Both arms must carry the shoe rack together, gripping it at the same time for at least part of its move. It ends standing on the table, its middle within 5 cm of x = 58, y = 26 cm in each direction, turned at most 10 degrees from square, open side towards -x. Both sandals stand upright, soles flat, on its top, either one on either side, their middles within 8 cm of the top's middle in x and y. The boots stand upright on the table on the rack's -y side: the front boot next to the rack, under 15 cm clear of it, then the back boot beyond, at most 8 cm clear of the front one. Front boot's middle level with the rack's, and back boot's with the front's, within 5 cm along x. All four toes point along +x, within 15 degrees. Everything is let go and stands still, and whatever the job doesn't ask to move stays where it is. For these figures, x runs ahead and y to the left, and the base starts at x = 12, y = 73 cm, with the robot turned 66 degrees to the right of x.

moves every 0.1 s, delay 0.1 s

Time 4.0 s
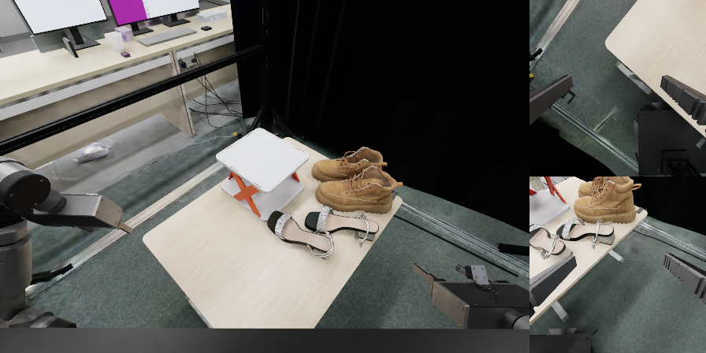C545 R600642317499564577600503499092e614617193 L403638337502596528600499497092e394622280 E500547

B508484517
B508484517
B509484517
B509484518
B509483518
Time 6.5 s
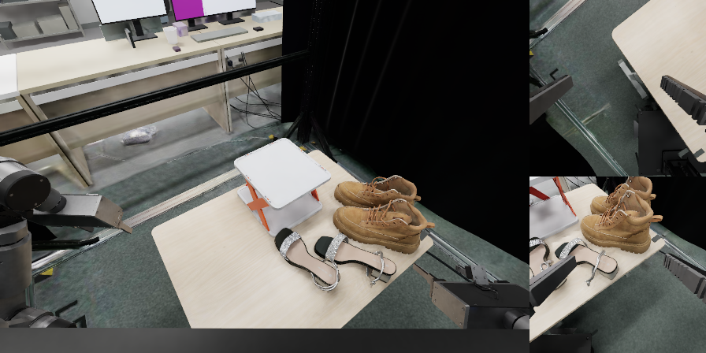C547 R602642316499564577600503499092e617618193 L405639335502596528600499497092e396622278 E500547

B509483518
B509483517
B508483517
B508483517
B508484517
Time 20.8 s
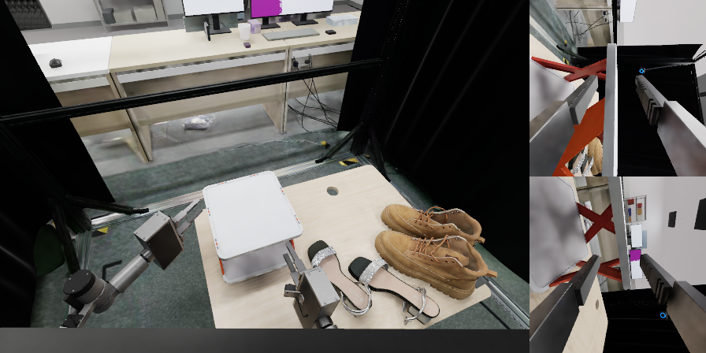C547 R519655330469515594514403520049e572624196 L450651362554500584500400500040e405637229 E500547

R535512491474512515510 L489502481e503497482
R535513491474512515507 L497502495
R533512491474513515510 L500500500
R533510491474513515508
R533510491474512516510
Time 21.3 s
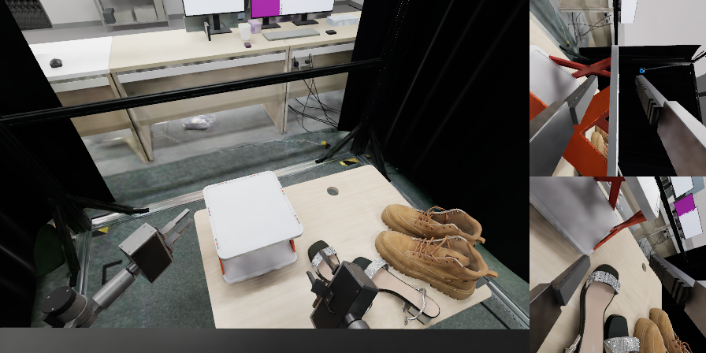C547 R538662324481553583550433555065e587629200 L447652356554501584500400501040e405636222 E500547

R533510492474512516507
R533510491474513516510
R532509491474513516508
R533509492474513516510
R534510493475513516508
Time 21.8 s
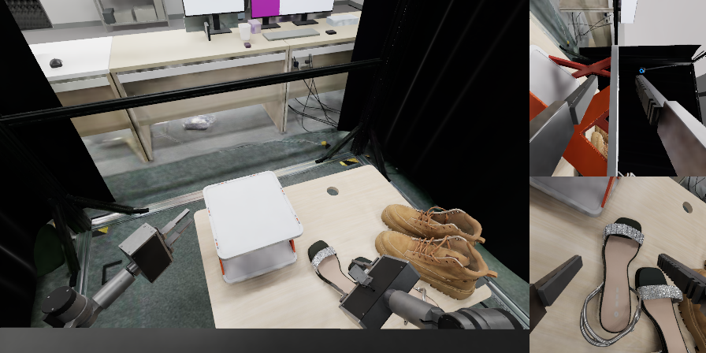C547 R557668319477582553577482561084e584633214 L447652356554501584500400501040e405636222 E500547

R524517498479511514508
R513522503483509511505
R506513503491505506500
R501502502
hold
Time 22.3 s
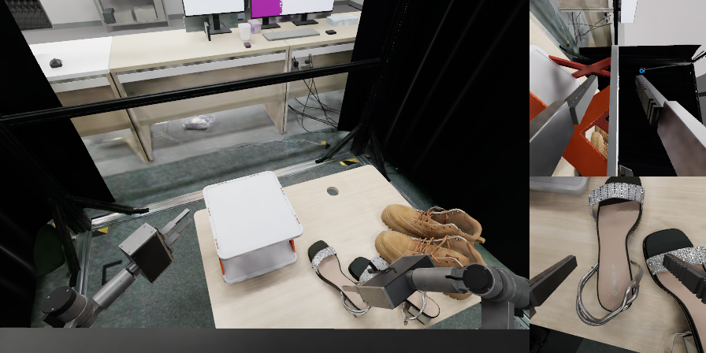C547 R564674319469588535586510551091e583636229 L447652357554501584500400501040e405636222 E500547

hold
hold
R500508499500498499485
R500515499500496499485
R497518502500497500493
R494519506
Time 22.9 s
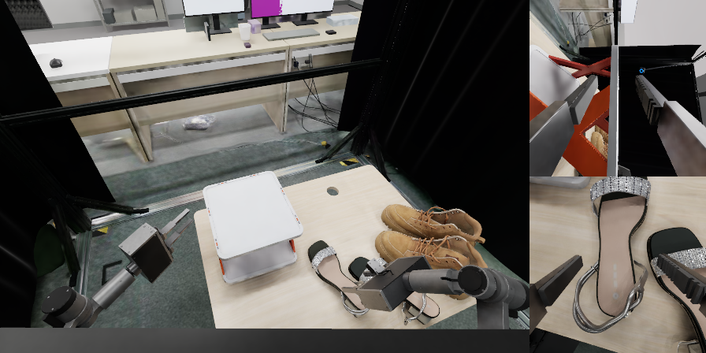C546 R563680319468588534584510553078e583636228 L447652357554501584500400501040e405636222 E500547

R493519507
R493518507
R494518507
R494519507
R496511504500500500460
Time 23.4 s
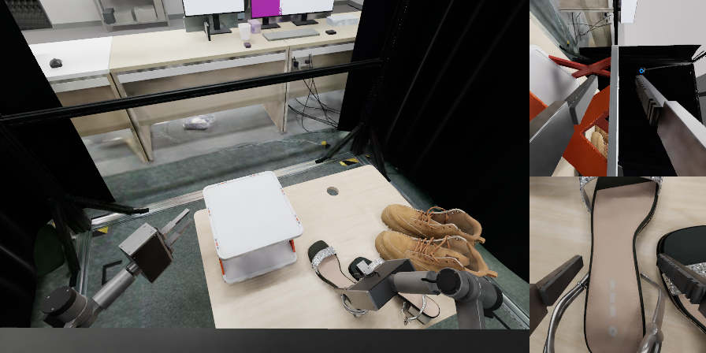C546 R560690323468588534584510554078e582636228 L447652356554501584500400501040e405636222 E500547

R499502501500500500460
R500500501500500500460
R500500500500500500460
R500500500500500500460
R500500500500500500460
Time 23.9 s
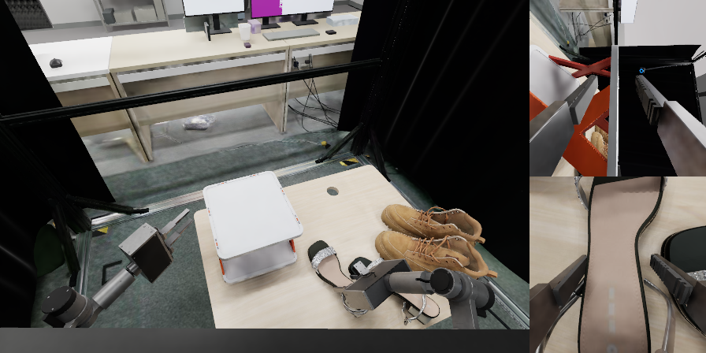C546 R560691323468588534584510554064e581636229 L447652356554501584500400501040e405636222 E500547

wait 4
R500477500
R500454500
R499447501
R499448501
R496447503
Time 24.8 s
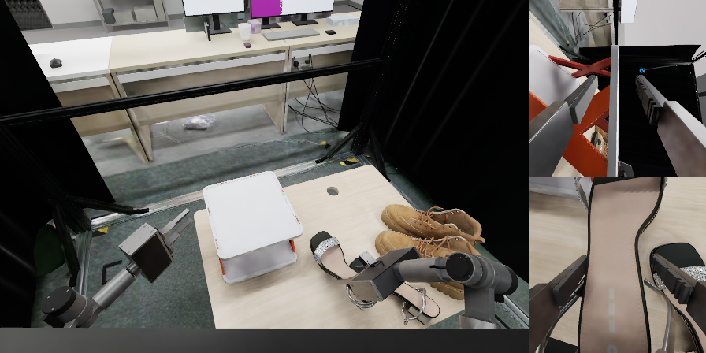C547 R559670323468589533583510554064e580635238 L447652357554501584500400501040e405636222 E500547

R491447504
R483446508501502500490
R476445510e485485552
R464455514501502500490e480482546
R455465518501503500490
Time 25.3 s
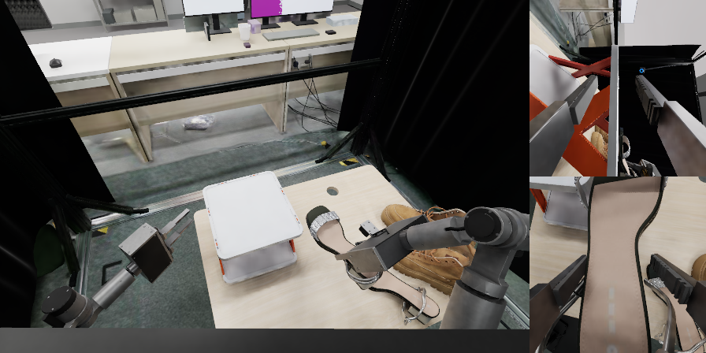C546 R548642327469588535585510551064e572630259 L447652357554501584500400501040e405636222 E500547

R448478520
R444489521500501500490
R442496520500502500490
R442498520
R442498520500501500490
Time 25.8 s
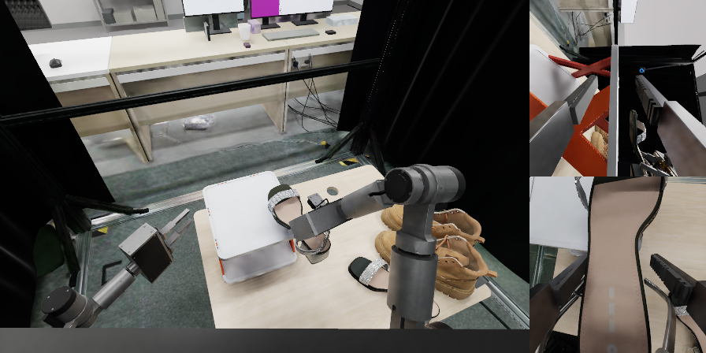C546 R518637338470589536587510548064e556619269 L447652357554501584500400501040e405636222 E500547

R442499521500503500490
R442499521
R442499521500501500490e483474518
R446505519500502500490e488476519
R450511519
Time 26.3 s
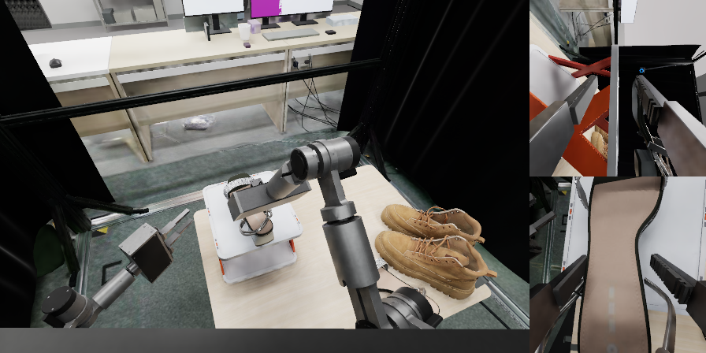C547 R487638350473589537590510543064e545608274 L447652356554501584500400501040e405636222 E500547

R472517510
R493522503
R500520500
R501513500e509507503
R500506501e508504505
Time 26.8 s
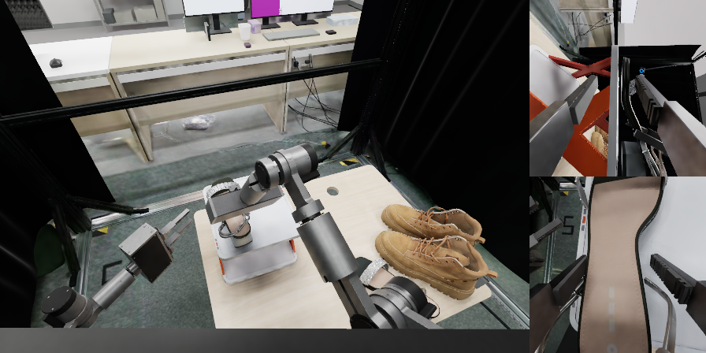C547 R479647351472589537589510544064e543606275 L447652356554501584500400501040e405636222 E500547

R501502501
hold
hold
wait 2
R500500500500501500528
R500500500500501500528
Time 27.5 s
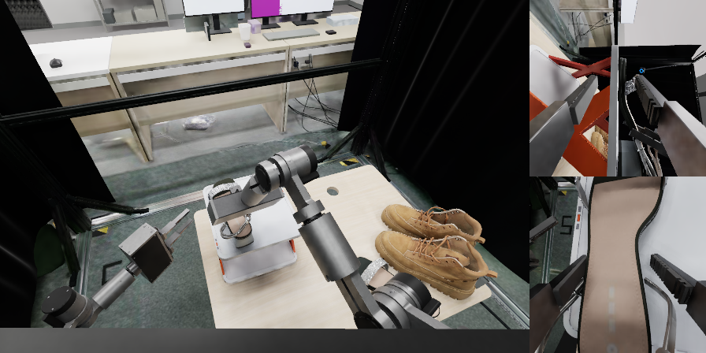C547 R480647352473589537590509543069e545606276 L447652356554501584500400501040e405636222 E500547

R500500500500500500523
R500500500500500500510
hold
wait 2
R507479491
R513459483
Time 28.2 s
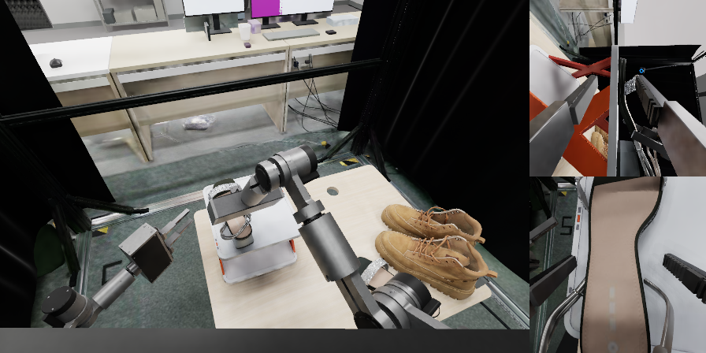C547 R481643351472589537590510543091e545607277 L447652356554501584500400501040e405636222 E500547

R523458482500499500500
R533461483
R546473487500498500494e523510513
R556483491500496500494e532514515
R561494493500496500492
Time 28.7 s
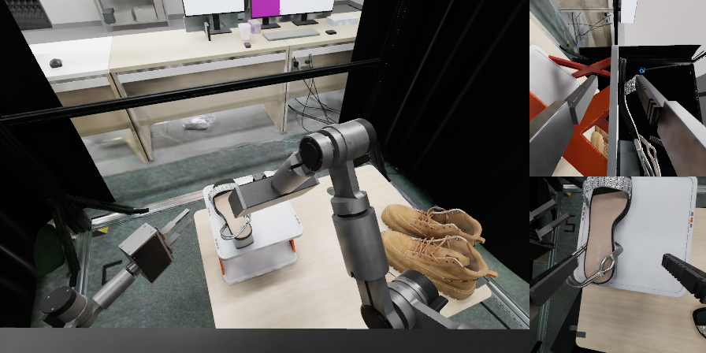C547 R501625343471588537588509547087e552610279 L447652357554501584500400501040e405636222 E500547

R562501492500497500494
R562507491500497500493
R561512491499497500495
R561514491499497500493
R561514492500497500494
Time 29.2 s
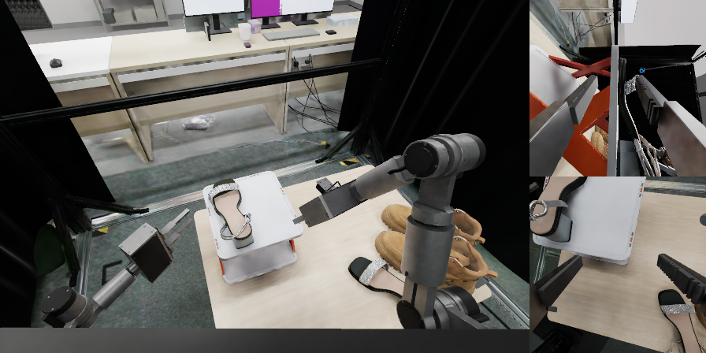C547 R534629338468588534584510553076e572619280 L447652357554501584500400501040e405636222 E500547

R561514492500497500493
R561514491499497500495
R561514491499497500493
R560514491500497500494
R561514491500497500493
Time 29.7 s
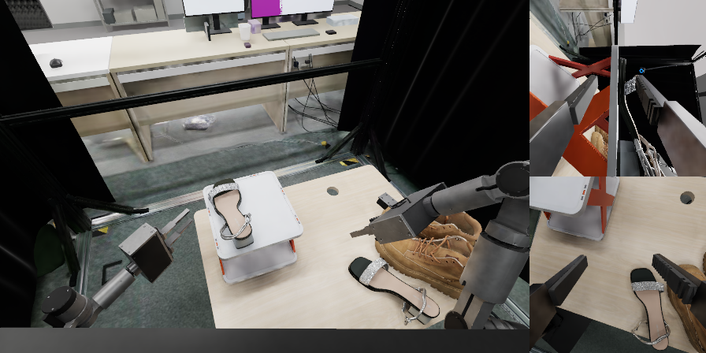C547 R567636333465588532580511559067e594626274 L447652357554501584500400501040e405636222 E500547

R561514491499497500494
R561514491499497500493
R561513491500497500494e547499478
R561513491500498500493e546497476
R561513491499497499494
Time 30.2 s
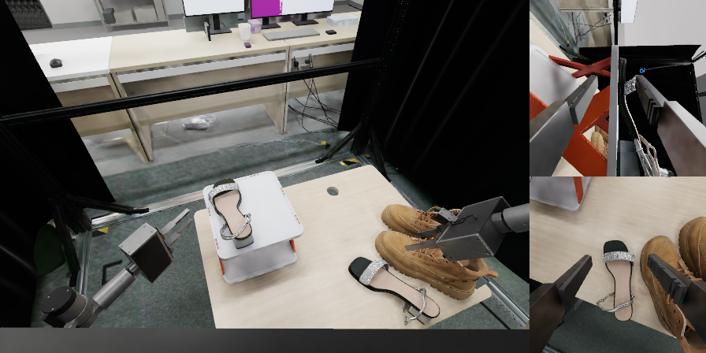C547 R600643328463588529576511564056e617627264 L447652357554501584500400501040e405636222 E500547

R561513491499497499493
R561513491500497500494
R549522494500498500494
R537529498499498500500
R519518499
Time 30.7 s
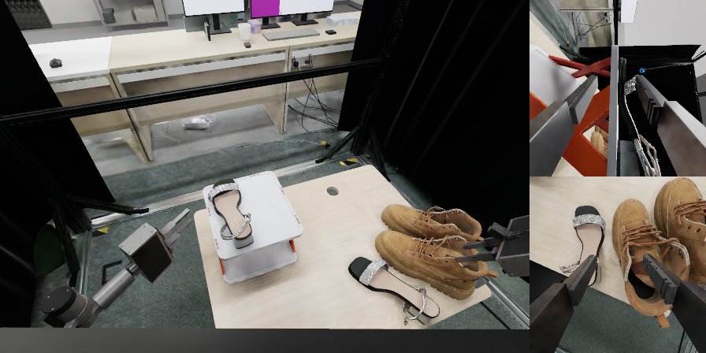C547 R628654325461588526572511569048e632624255 L447652357554501584500400501040e405636222 E500547

R505504500
hold
hold
R500513503500498500500
R500525507500496500500
R495525507
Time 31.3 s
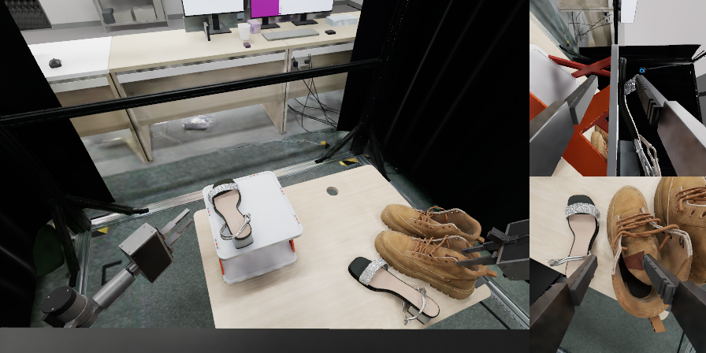C547 R630660327460588525570511571047e633624253 L447652357554501584500400501040e405636222 E500547

R491522506
R490522506
R490522506
R490522506
R489522506
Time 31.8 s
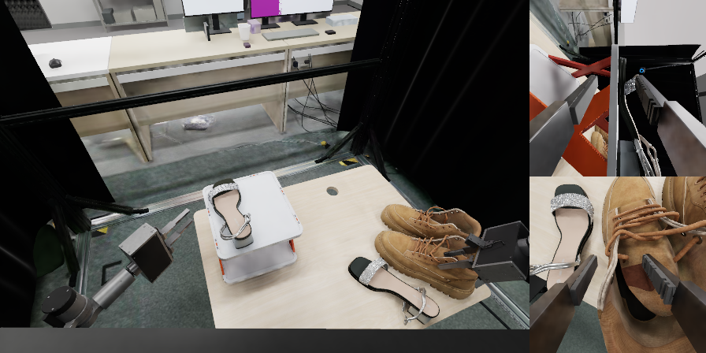C547 R625672330460588525570511571047e629626252 L447652357554501584500400501040e405636222 E500547

R494513503500500500460
R498503500500500500460
R500500500500500500464
R500500500500500500477
R500500500500500500490
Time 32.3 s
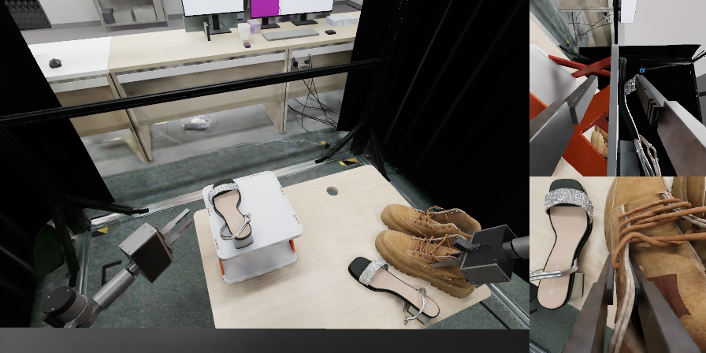C547 R623675331460588524570512571011e627627252 L447652357554501584500400501040e405636222 E500547

R500500500500500500490
R500479501500500500490
R499457501
R490453507501502500490
R481457512500504500490
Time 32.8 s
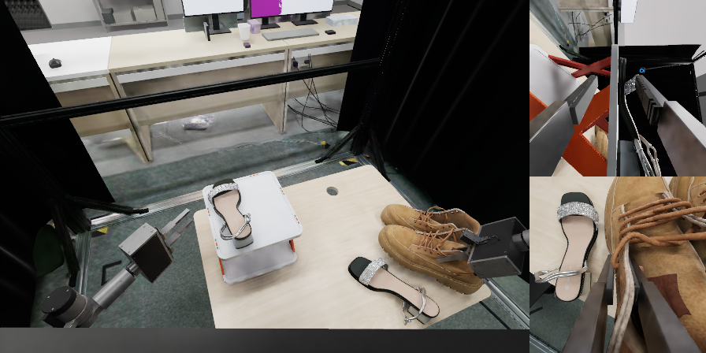C547 R622662331461589525571512569011e625626257 L447652357554501584500400501040e405636222 E500547

R466478521500508500490
R453496529501512500490
R448503530500510500490
R448504530500508501490
R449505530501509501490
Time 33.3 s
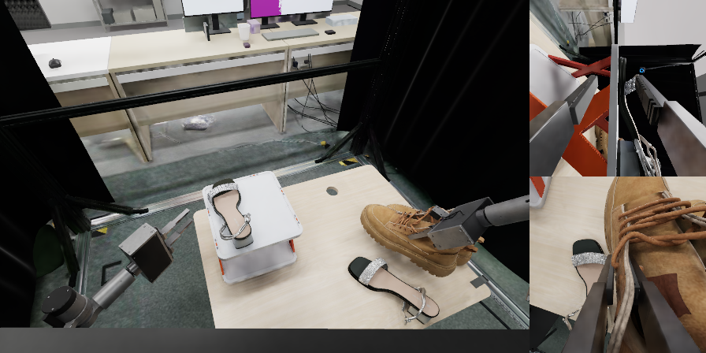C546 R599658346467589531583512555011e612627266 L447652357554501584500400501040e405636222 E500547

R448505530501509500490
R448505530500509500490
R449505530500510500490
R449504530500510500490
R449504530500510501490e468492514
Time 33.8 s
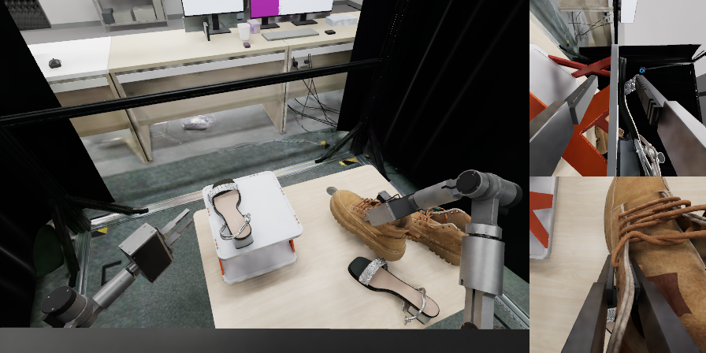C547 R573661362474589537592511537011e592626274 L447652357554501584500400501040e405636222 E500547

R448504530501510501490e469490514
R449505530501509500490
R455512526500508500490
R461519523500508500490
R478522512500504500490
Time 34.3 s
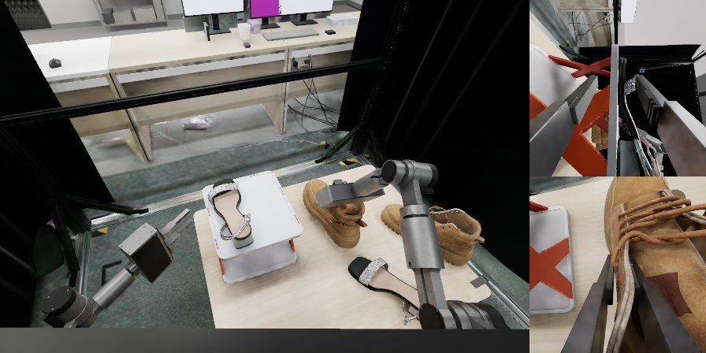C547 R548668377481589541597511520011e577622280 L447652356554501584500400501040e405636222 E500547

R494521502
R500516500
R500511500
R499504500
hold
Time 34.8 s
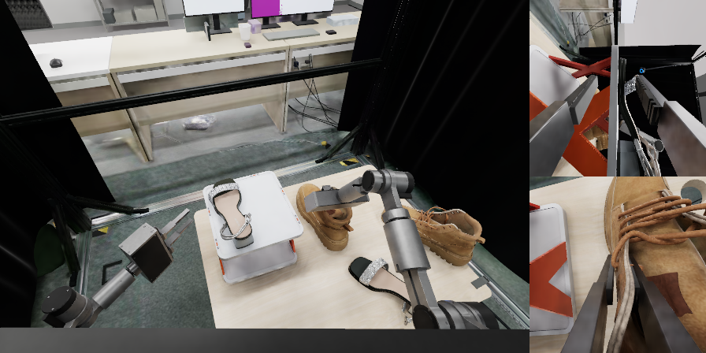C547 R545675378481589541597511521011e575621279 L447652357554501584500400501040e405636222 E500547

hold
hold
R500501500500501500536
R500500500500501500536
R500500500500500500527
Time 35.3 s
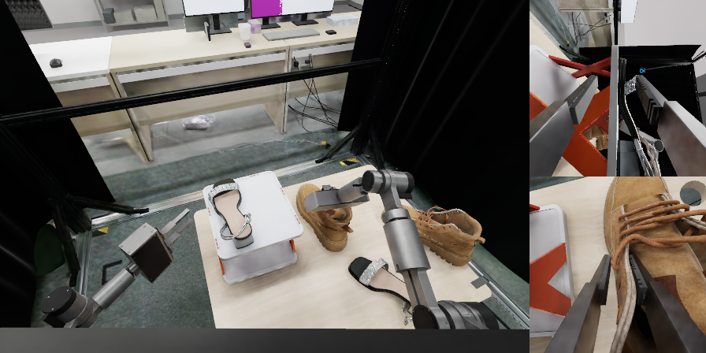C547 R545675378481589542597511521031e575622279 L447652356554501584500400501040e405636222 E500547

R500501500500500500514
R504479490
R509458480
R512455475
R514458474
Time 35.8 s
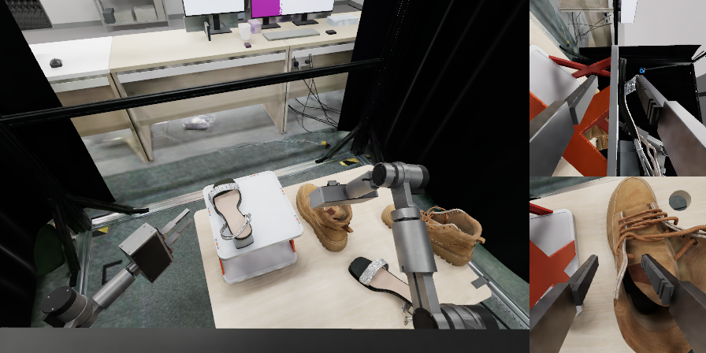C547 R548660371481589542597511521045e577623276 L447652356554501584500400501040e405636222 E500547

R527480465500495499509
R538501457500489498509
R544512454499489497511
R544515455499490497508
R543515456499489497511
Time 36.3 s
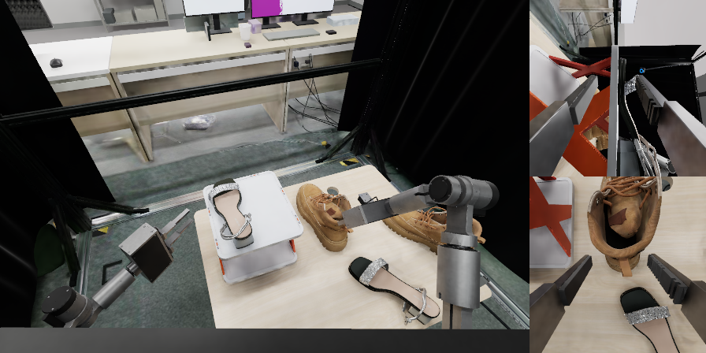C547 R568658350478590539593508537061e589630265 L447652357554501584500400501040e405636222 E500547

R543515456499489497509
R544515455499490497512
R544515454499489497508
R544515454499489497511
R543514455499490497508
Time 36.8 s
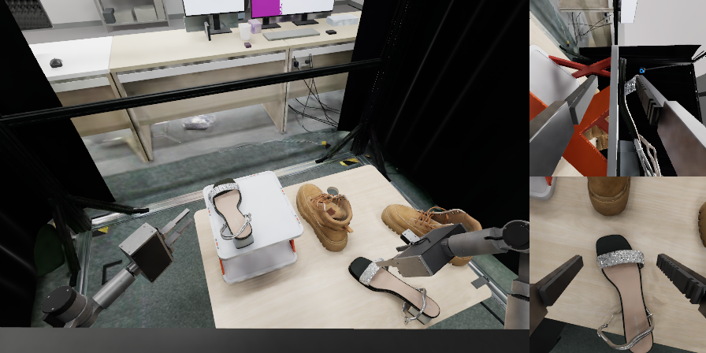C547 R591666325474591532583504556083e607634244 L447652357554501584500400501040e405636222 E500547

R535523464499491497509
R527531472500492498506e521493458
R514519484500496499500e513495476
R504505496
hold
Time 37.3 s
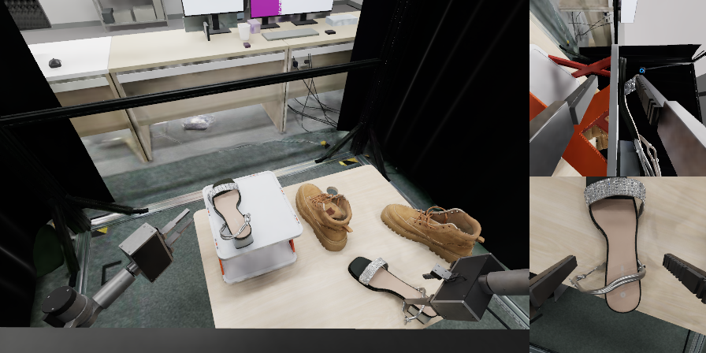C547 R603675313474592529576501565091e617633228 L447652357554501584500400501040e405636222 E500547

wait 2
R497511506499497500500
R493522512499494500500
R493522510500496500500
R494519506
R495519505
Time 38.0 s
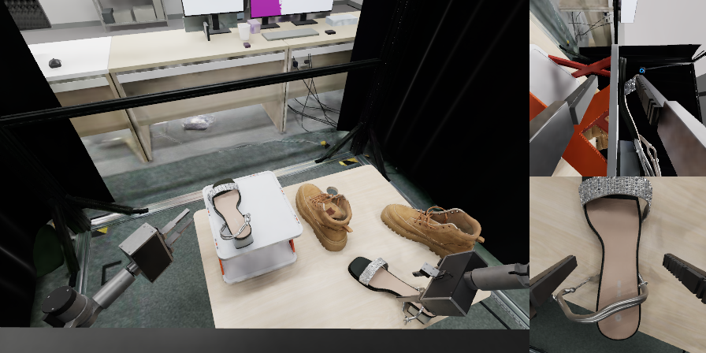C547 R600684317472592527573501569091e616633230 L447652357554501584500400501040e405636222 E500547

R494519506
R494519506
R494519506
R497510503500500500460
R499502500500500500460
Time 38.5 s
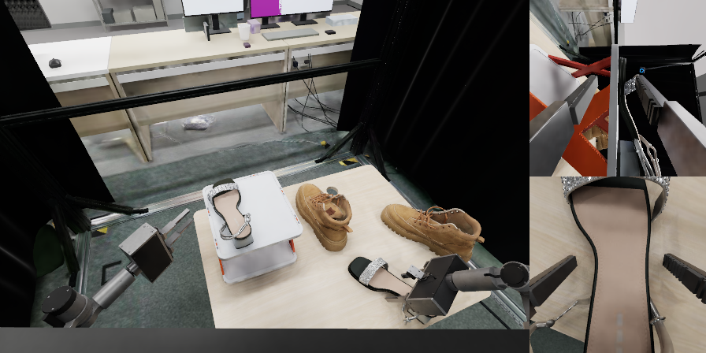C547 R598693320472592527573502569081e613634230 L447652357554501584500400501040e405636222 E500547

R500500500500500500460
R500500500500500500460
R500500500500500500460
R500501500500500500460
hold
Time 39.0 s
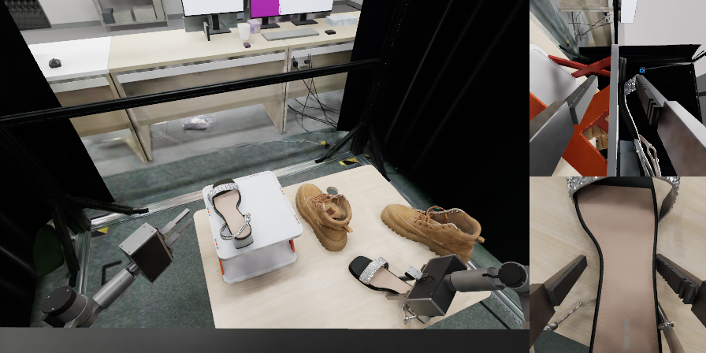C547 R597693320472592527573502569070e613634232 L447652357554501584500400501040e405636222 E500547

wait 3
R500476500
R500452500
R499446502
R498446502
R485449509500501500490
R473453515500503500490
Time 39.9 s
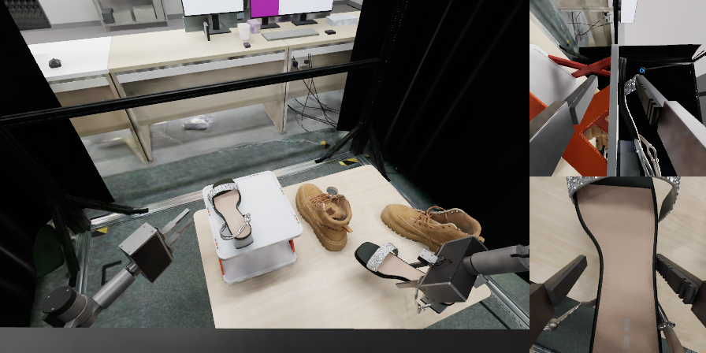C547 R595666321473592527574502568070e613633244 L447652357554501584500400501040e405636222 E500547

R459465522501504500490
R449476528501506500490
R444481529500506500490
R444483529500505500490
R444483528501505500490
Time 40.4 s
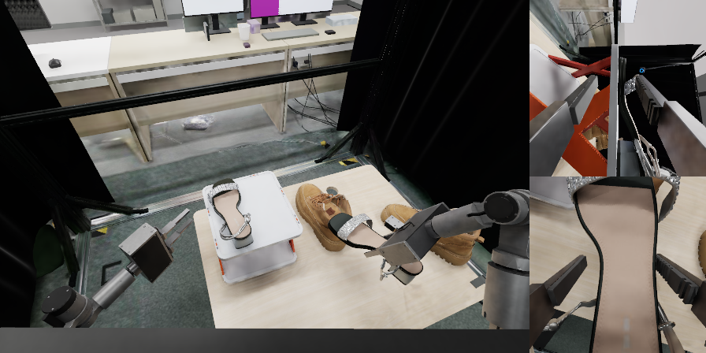C547 R568652335476593529580502560070e598630266 L447652357554501584500400501040e405636222 E500547

R444482528501506500490
R444483528500506500490
R444483529500506500490
R444483528500505500490e464475526
R444482528501504500490e465472524
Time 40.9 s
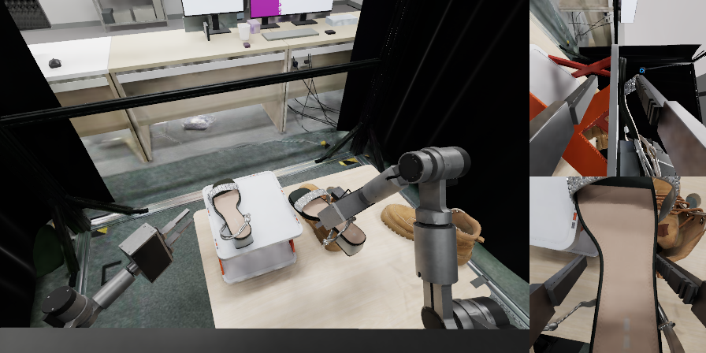C547 R538643351480593532586502550070e576619281 L447652357554501584500400501040e405636222 E500547

R444484528501505500490
R443486528500506500490
R445496528500506500490
R447505526500506500490
R470517513
